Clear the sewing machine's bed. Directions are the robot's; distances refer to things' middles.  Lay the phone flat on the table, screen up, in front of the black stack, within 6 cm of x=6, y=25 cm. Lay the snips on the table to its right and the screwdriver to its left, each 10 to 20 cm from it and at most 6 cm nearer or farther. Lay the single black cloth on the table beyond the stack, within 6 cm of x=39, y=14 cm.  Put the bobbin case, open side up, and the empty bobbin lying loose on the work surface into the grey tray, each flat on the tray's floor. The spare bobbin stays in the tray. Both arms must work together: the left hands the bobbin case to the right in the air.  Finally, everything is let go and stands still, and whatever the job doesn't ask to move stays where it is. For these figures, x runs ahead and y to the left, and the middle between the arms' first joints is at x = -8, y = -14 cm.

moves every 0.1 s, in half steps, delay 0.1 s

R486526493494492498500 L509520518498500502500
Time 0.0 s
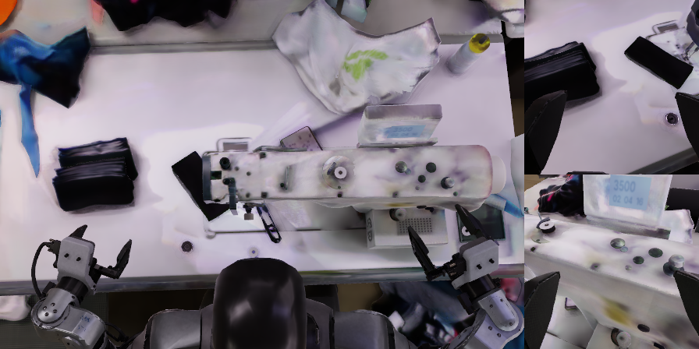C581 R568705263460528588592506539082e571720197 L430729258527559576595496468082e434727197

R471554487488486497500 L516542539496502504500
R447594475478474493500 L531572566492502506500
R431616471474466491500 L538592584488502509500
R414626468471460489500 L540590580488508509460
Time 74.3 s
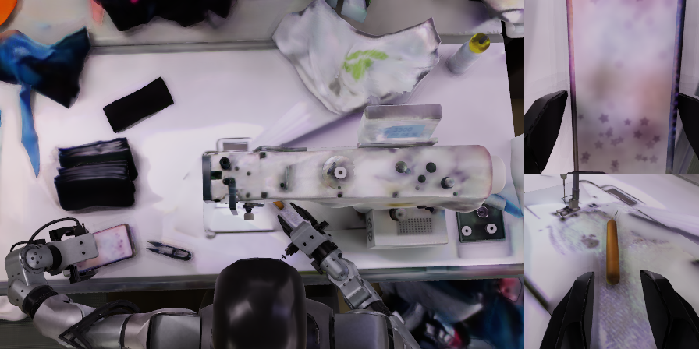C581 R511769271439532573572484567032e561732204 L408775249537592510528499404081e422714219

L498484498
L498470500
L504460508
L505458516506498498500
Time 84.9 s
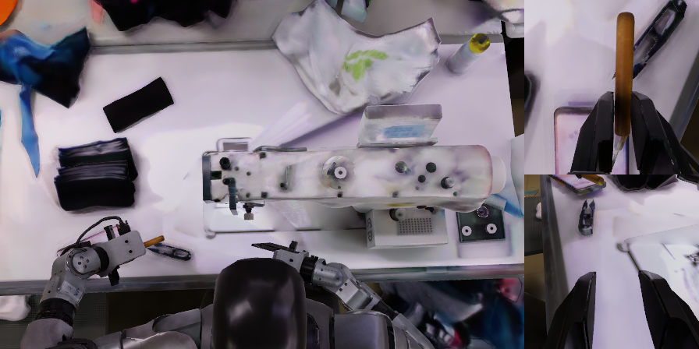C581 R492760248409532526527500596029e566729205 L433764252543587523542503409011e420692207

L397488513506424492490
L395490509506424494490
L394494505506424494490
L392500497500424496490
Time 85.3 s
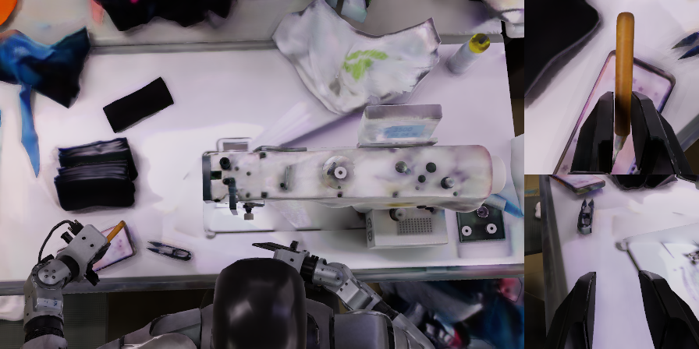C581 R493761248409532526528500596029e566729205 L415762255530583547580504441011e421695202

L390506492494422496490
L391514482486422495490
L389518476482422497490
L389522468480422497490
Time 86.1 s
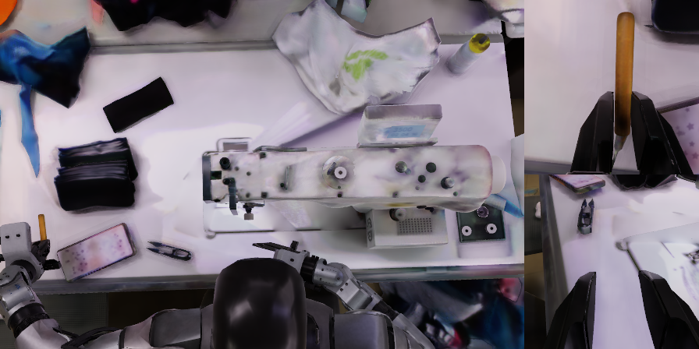C581 R493761248409532526528500596029e566729205 L384766254495587549598496517011e420704209

L460548460484478503490
L476544467488494505490
L483536473490498505490
L485516477492500506490
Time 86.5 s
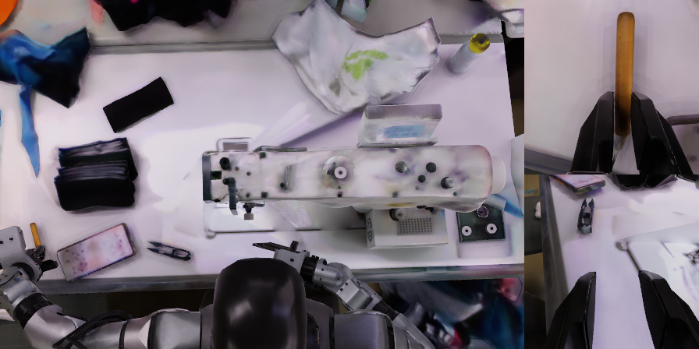C581 R493761248409532526528500596029e566729205 L379774251490589544595496530011e421710214

L487504481494498506490
L489500483494498504515
L491498488494498502515
L491498486494498502513
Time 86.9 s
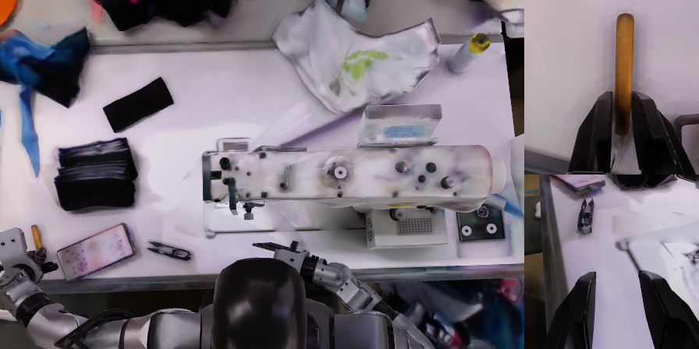C581 R493761248409532526528500596029e566729205 L379776251489589543595497530024e421712215

L491500482494498504500
L491498484494498504500
L494498492
L496498496
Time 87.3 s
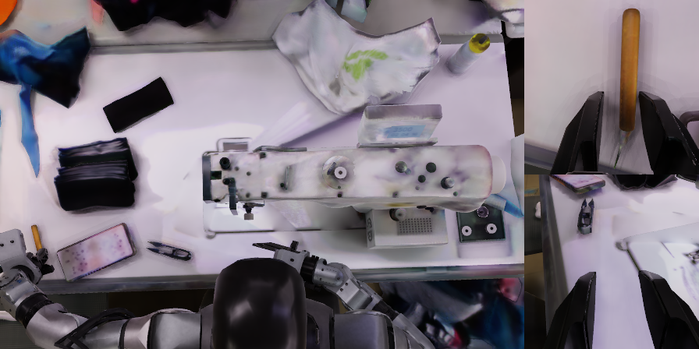C581 R493761248409532526528500596029e566729205 L378776249488590541595498531026e421711215

hold
hold
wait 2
L500476500500500500514
L500454498500500500514
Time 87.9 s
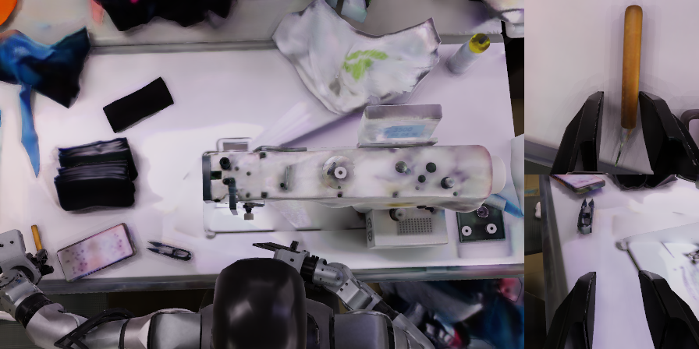C581 R493761248409532526528500596029e566729205 L377775248488591540595499531029e421710214

L508430502504500498508
L511412519510502497500
L515422521510500495500
L512432531514500495500
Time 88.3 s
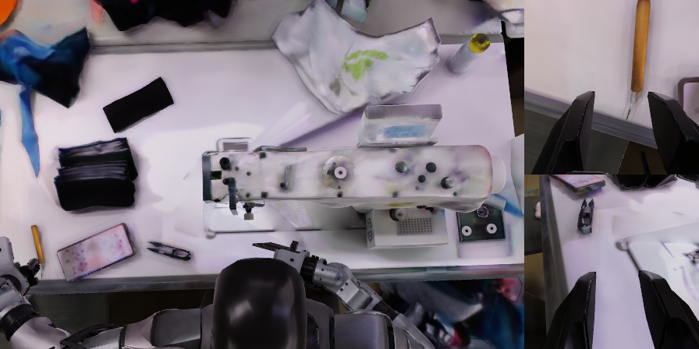C581 R493761248409532526528500596029e566729205 L376764243486593535595503530040e420701210

L511458527514498495500
L507476522512500497500
L505492516508500496500
L504498506
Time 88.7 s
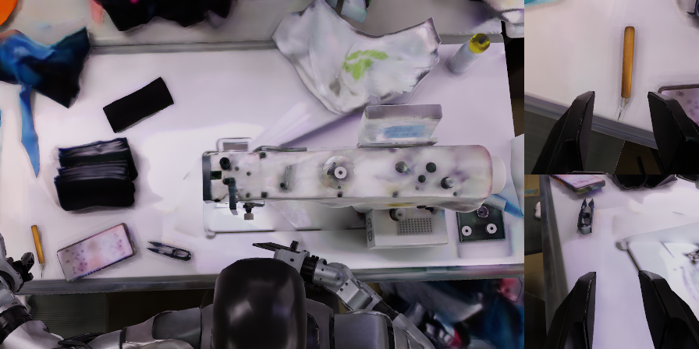C581 R493761248409532526528500596029e566729205 L377757246487591539595501530040e420696209

hold
hold
hold
hold
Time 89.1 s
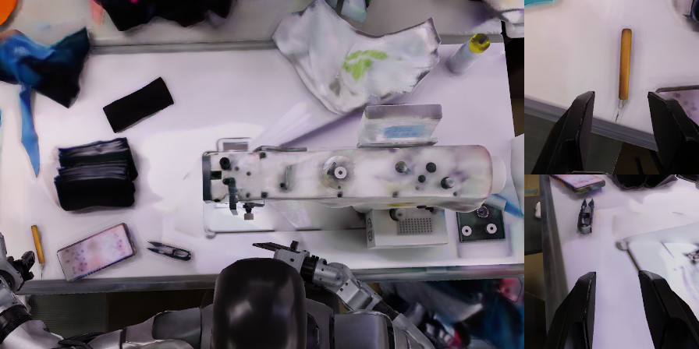C581 R493761248409532526528500596029e566729205 L378757247488591540595500530040e420696209

hold
hold
hold
hold
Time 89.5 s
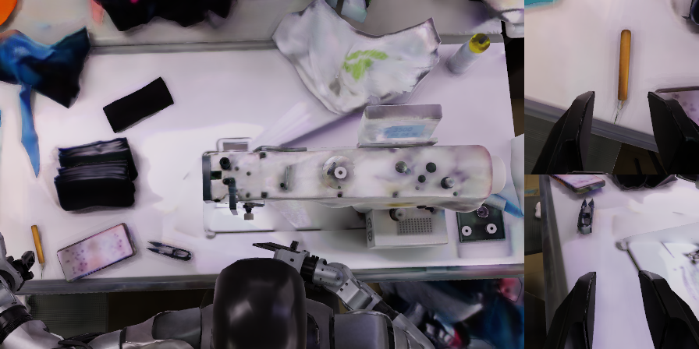C581 R493761248409532526528500596029e566729205 L378757247488591541595499530040e420696209

hold
hold
hold
hold
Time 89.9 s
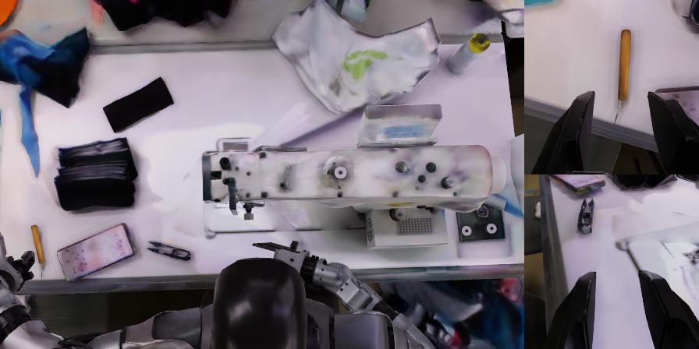C581 R493761248409532526528500596029e566729205 L378757247488591541595499530040e420696209

hold
hold
hold
hold
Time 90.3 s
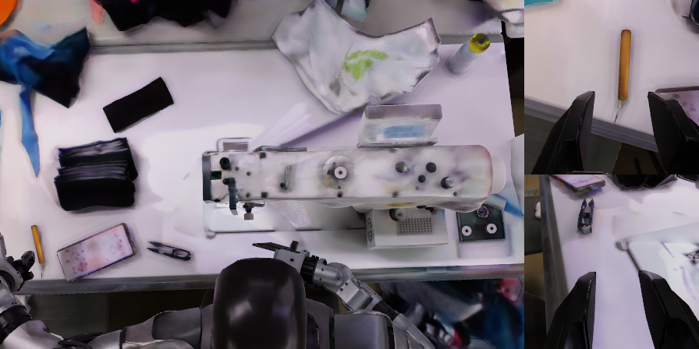C581 R493761248409532526528500596029e566729205 L378757247488591541595499530040e420696209

done
